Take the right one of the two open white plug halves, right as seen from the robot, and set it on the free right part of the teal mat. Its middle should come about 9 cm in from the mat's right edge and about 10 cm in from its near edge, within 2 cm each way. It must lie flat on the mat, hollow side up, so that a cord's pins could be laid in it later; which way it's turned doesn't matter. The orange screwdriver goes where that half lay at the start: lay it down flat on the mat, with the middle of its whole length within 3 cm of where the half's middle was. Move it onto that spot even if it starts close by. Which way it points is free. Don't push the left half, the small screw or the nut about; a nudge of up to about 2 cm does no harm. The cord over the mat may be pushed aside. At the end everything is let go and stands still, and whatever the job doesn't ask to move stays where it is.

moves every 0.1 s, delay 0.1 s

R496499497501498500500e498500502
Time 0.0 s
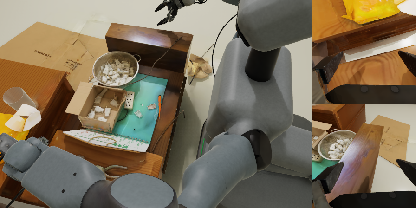C560 R498690483419558491489499599102e644653459 L388695306453584527549499587101e498594249

R486494486503494502500e491498508
R473488471506488504500e482496517
R462484454509481504500e472493524
R455480437512475505500e461488531
R454477423514470507500e453483532
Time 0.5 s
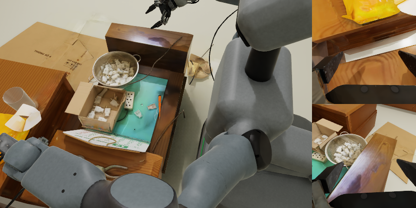C560 R486686470419555481469488594102e636650466 L388695306453584527549499587101e498594249

R460479410516465507500e446478532
R469483401519462506500e439471530
R482488397522459506500e435463525
R497497397524457506500e432458517
R511507404525456504500e432451509
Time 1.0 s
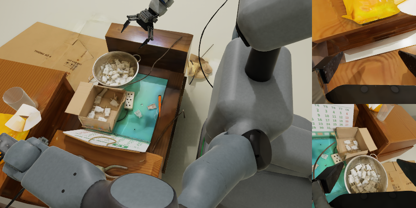C560 R470677423436559451423456547102e607636480 L388695306453584527549499587101e498594249

R524517417528456502500e433444500
R532524435529457501500e436443490
R539530453529458500500e442442481
R541532473530461498500e449443474
R540531492530464497500e455445468
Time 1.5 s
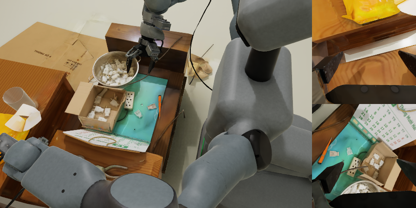C560 R484688389475584452422453458102e575609477 L388695306453584527549499587101e498594249

R535527506529467497500e463450464
R529523517527472497500e470456463
R523516521524477497500e477463465
R517510522520482497500e483471470
R511506518515487497500e488479477
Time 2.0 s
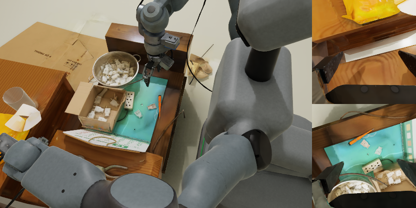C560 R499700394497599490456489411102e558587461 L388695306453584527549499587101e498594249

R506503512509492498500e494488486
R503501506503497499500e499495494
R501500502
hold
hold
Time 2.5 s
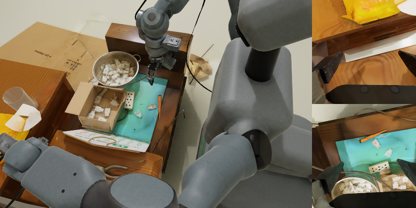C560 R501701398500600500465500406102e554582455 L388695306453584527549499587101e498594249

hold
R499515496500493500460
R498529493500486500460
R502527493500488499460
R501527493500488499469
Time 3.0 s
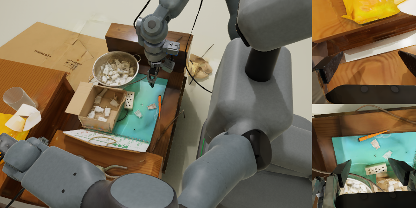C560 R500709396499600500477500403062e549585454 L388695306453584527549499587101e498594249

R498532492500485500481
R501527492500489499490
R500527492500489499500
R497531492500485500500
R500527493499489499500
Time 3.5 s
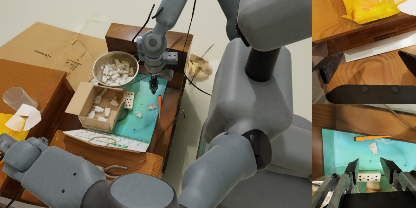C560 R499723393499600501502501400043e538592453 L388695306453584527549499587101e498594249

R500524494499489499500
R498524494500488500500
R500524494500489499500
R500514496500494499500
R499511497500495499500
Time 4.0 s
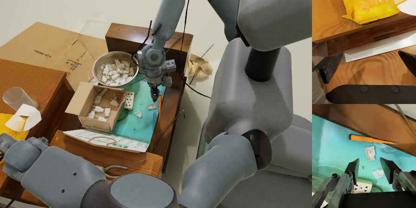C560 R499733390500600500519500402043e530599451 L388695306453584527549499587101e498594249

R498511497500494500500
R499512497500494500500
R499510498500495500500e493500492
R499508498500496500500e493498491
R498507500500497500500
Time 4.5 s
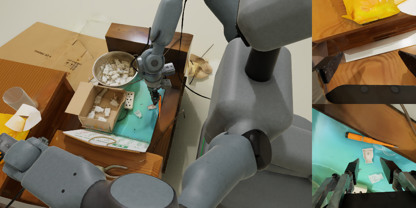C560 R498738389500600500529500404043e526602449 L388695306453584527549499587101e498594249

R498507499500497500500
R500508499500496500500
R500506499
R500503500e497496493
Re497495493
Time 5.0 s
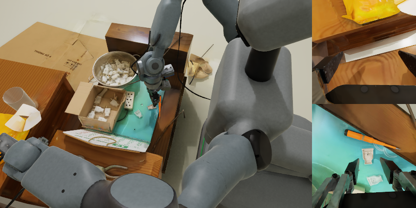C560 R498741388500600499533500406043e525603448 L388695306453584527549499587101e498594249

R498500501
hold
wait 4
R499513501
R498523502
R501520502
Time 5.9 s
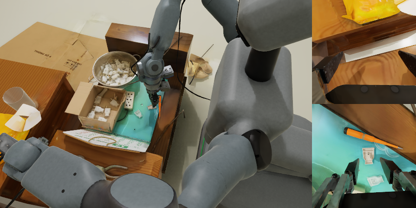C560 R497745389499600500534500406043e523604446 L388695306453584527549499587101e498594249

R501513500
R500512499e493506494
R501509500500500499473e495503495
R501504501500500499473
R500501500500500500480
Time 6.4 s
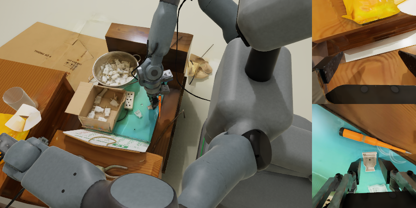C560 R497750389500600500533500406031e520607445 L388695306453584527549499587101e498594249

R501500500500500500491
R501500500500500500491
R501500500500500500491
R501486500
R501472500
R498478499
R498492499
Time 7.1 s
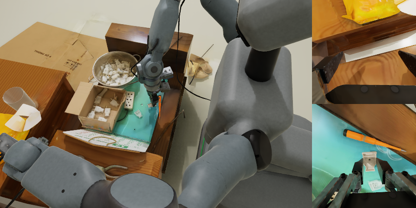C560 R497744389500600500533500406026e522604445 L388695306453584527549499587101e498594249

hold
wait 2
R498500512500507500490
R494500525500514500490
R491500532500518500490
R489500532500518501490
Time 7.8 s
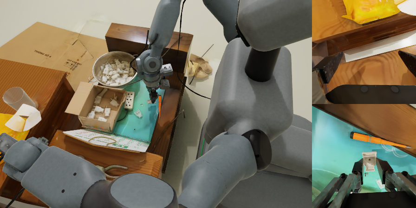C560 R496744396500600499518499402026e527603449 L388695306453584527549499587101e498594249

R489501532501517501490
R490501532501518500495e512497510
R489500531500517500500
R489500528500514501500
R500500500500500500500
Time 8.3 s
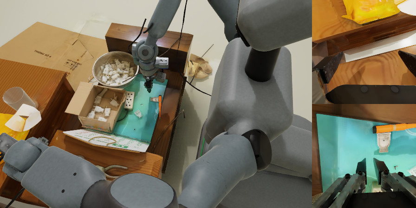C560 R492744411500600499489499401016e532602455 L388695306453584527549499587101e498594249

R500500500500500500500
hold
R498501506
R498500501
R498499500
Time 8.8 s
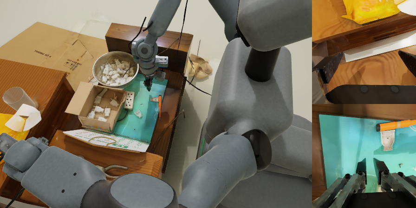C560 R493744411500600499489500401016e533602456 L388695306453584527549499587101e498594249

R498499500
R498500501
R505499492500499501527
R512499484500498501527
R516499480500496499520
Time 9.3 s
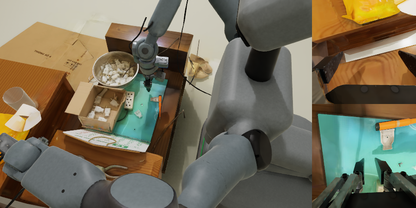C560 R493744409499600500489500401030e533602456 L388695306453584527549499587101e498594249

R510499488500497499506
R507499491
R508499491
R509499489500498500500
R507499491
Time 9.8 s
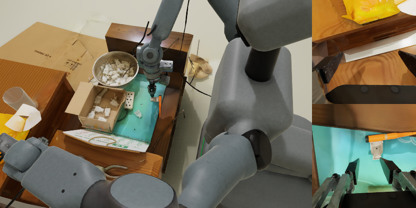C560 R498744404500600500492500400042e532602454 L388695306453584527549499587101e498594249

R506499493
R506500493
R506500493500498500500
R506499493
R504500495
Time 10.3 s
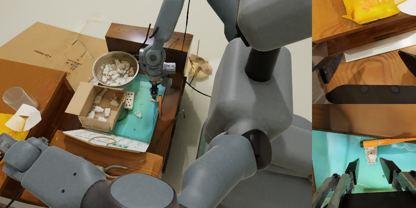C560 R500744401499600500494500400042e531601453 L388695306453584527549499587101e498594249

R503500497
R502500499
R502500499
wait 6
R502509499
R504517498500498500500
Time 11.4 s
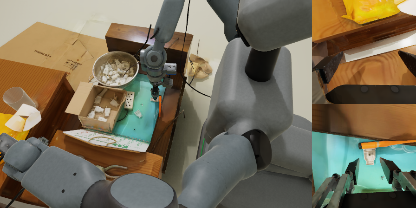C560 R501744400499600500495500400042e530602452 L388695306453584527549499587101e498594249

R503513499
R500510501
R498510501
R499508501500500500475
R499503501500500500475
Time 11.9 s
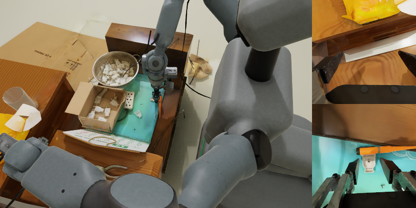C560 R502750399500600500497500400039e527605452 L388695306453584527549499587101e498594249

R498500501500500500481
R498500501500500500492
R498500501500500500491
R498500501500501500491
R499488501
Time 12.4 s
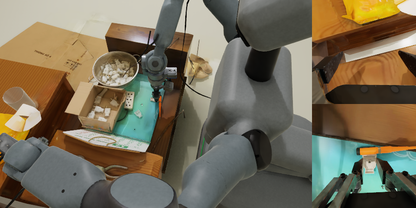C560 R502750399500600500496500400026e527605452 L388695306453584527549499587101e498594249

R499476501
R498482500
R499493499
R502499500
hold
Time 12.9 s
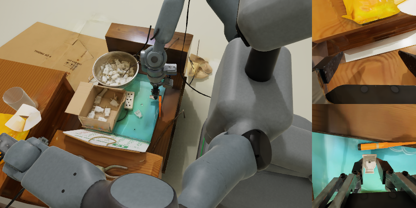C560 R501744399500600500496500400026e530602453 L388695306453584527549499587101e498594249

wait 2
R496500507500507500490
R491500514500514500490
R486500520501517501490
R485500520501517501490
R485500519500518500490
R485500520500518500490
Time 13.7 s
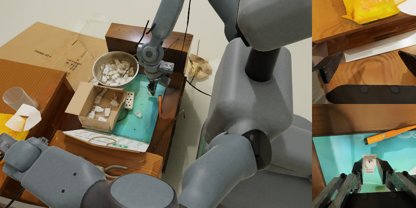C560 R498744406500600500472500404026e533602456 L388695306453584527549499587101e498594249

R485500520501518501490
R487501518501516501490
R491501512500510500490
R494505509500507500490
R495508508500506500490
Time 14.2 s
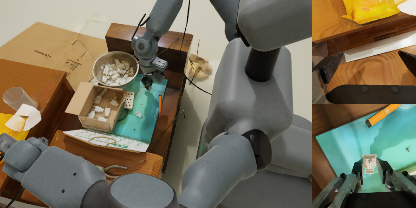C560 R492744413500600500449500414026e535604458 L388695306453584527549499587101e498594249

R497509507500505500490
R497508504
R499508501
R499509501
R499509501
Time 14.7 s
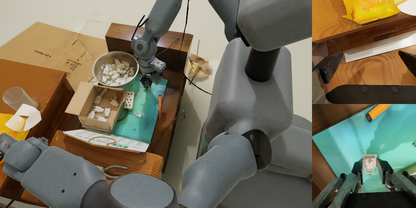C560 R491748415500600500444500417026e534606459 L388695306453584527549499587101e498594249

R499508501
R499505501500500500516
R499502501500500500516
R499501501501500500512
hold
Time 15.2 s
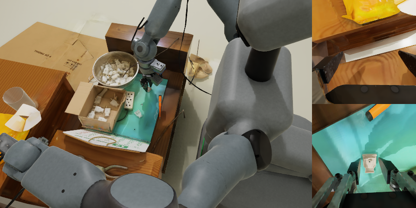C560 R491750415500600500444500417039e533607459 L388695306453584527549499587101e498594249

hold
hold
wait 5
R501487498500501500492
R502473497500501500492
R504477491499508501494
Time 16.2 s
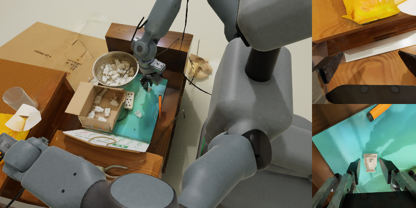C560 R492747415501600501443501418037e534607458 L388695306453584527549499587101e498594249

R507488486499516501500
R513496484500518500500
R512498482500518500500
R513499481499518500500
R513499481499518500500
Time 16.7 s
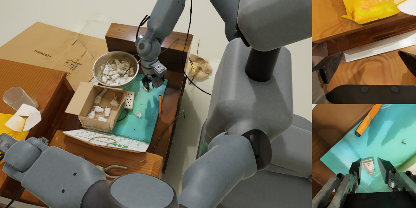C560 R495743409500600501421500438033e536604459 L388695306453584527549499587101e498594249

R513499481499518500500
R513499481499518500500
R513500481500518500500
R513499481500518500500
R512499482499516500500e494499495
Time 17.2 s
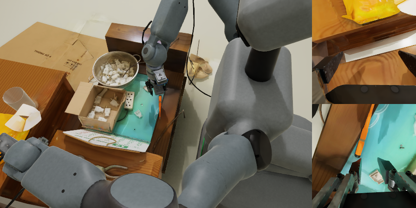C560 R502742400500600501404500473033e535608460 L388695306453584527549499587101e498594249

R510499485499513500500e494494492
R507499491500510500500
R504499495500505500500
R504500494500505500500e495490490
R504500493500506500500e493484485
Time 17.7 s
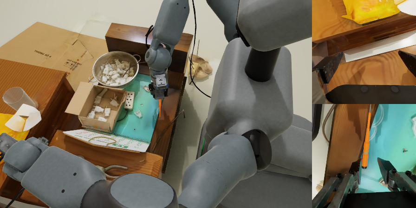C560 R505742394501600500400501491033e532608458 L388695306453584527549499587101e498594249

R504499495501506501500
R504499495500507501500
R505499495500506500500
R504499497500504500500e495484484
R501499499e497487488
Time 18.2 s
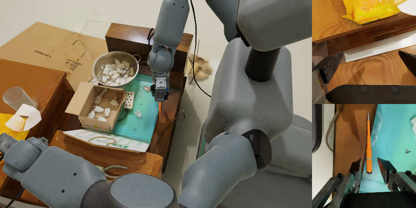C560 R507742391501600500400501502033e529603452 L388695306453584527549499587101e498594249

hold
hold
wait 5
R500510501
R500519502
R501517502e486499483
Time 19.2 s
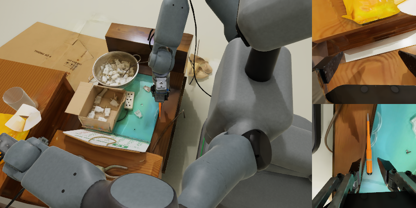C560 R507744392500600500400500501033e528601449 L388695306453584527549499587101e498594249

R500513501e486491477
R497511503
R499508503501501500468
R500503501500501500468e496498494
R499501500500501500478e498496494
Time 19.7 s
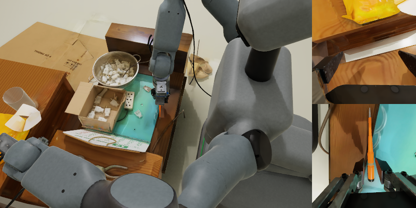C560 R507750392500600500400500502012e523601444 L388695306453584527549499587101e498594249

R499500501501500500489
R499500500500500500489
R499500500500500500489
R499489500
R500478500
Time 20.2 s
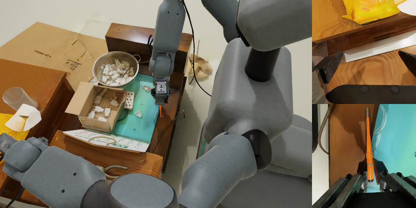C560 R507749392500600500400500502012e523599442 L388695306453584527549499587101e498594249

R499483499e508477489
R501494499e501486488
R501500502
hold
hold
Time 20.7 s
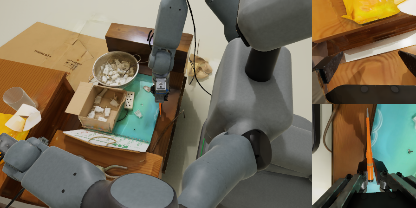C560 R507744392500600500400500502013e524593439 L388695306453584527549499587101e498594249

hold
R490500500
R481501500
R475501501e493496484
R485501500e494495485
R489503502
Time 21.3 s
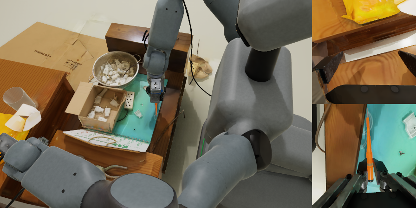C560 R501745392500600500400500502013e523593436 L388695306453584527549499587101e498594249

R490506502
R490506501
R491505501
R495503500
R498505500
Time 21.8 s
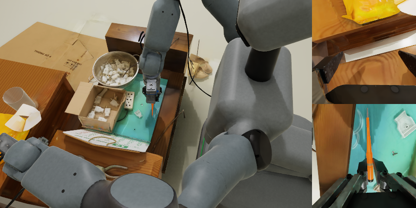C560 R497747392500600500400500502013e521594434 L388695306453584527549499587101e498594249

R500507500
R499509500
R499508500
R499504500
hold
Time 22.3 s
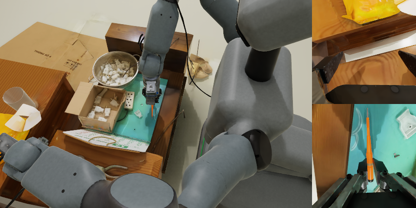C560 R497749392500600500400500502013e519596434 L388695306453584527549499587101e498594249

hold
hold
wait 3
R500501500500500500515
R500501500500500500515
R500500500500500500513
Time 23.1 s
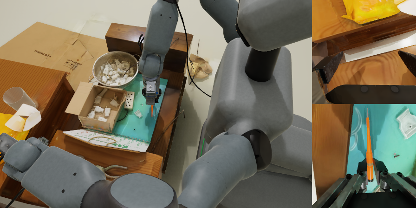C560 R496750392500600500400500502022e519596434 L388695306453584527549499587101e498594249

hold
hold
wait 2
R500486500
R500472500
R502461499500500500540
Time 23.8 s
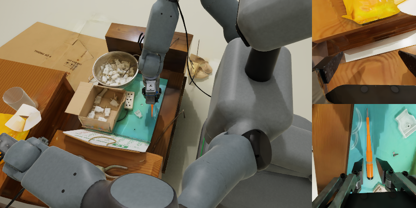C560 R496745392500600500400500502026e522592434 L388695306453584527549499587101e498594249

R505459498500500500540
R506458498500500500534
R506458498500500500515
R504474498500500501505
R502491498e508490495
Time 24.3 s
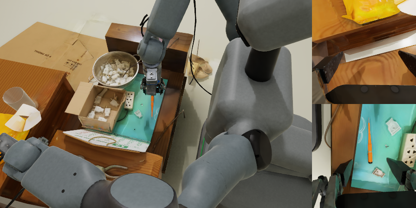C560 R498727392500600501400500502069e533580434 L388695306453584527549499587101e498594249

R503500499e501496495
hold
hold
hold
hold
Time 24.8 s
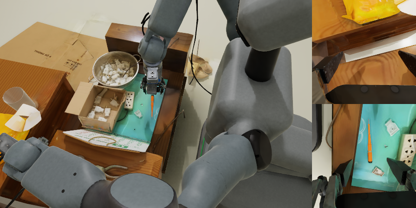C560 R498726392500600501400500502069e534578433 L388695306453584527549499587101e498594249

hold
hold
hold
hold
hold
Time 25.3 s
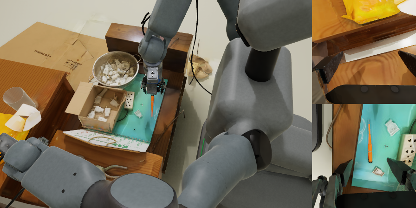C560 R498726392500600501400500502069e534578433 L388695306453584527549499587101e498594249

hold
hold
hold
hold
hold
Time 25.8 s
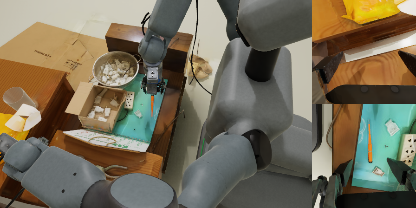C560 R498726392500600501400500502069e534578433 L388695306453584527549499587101e498594249

done
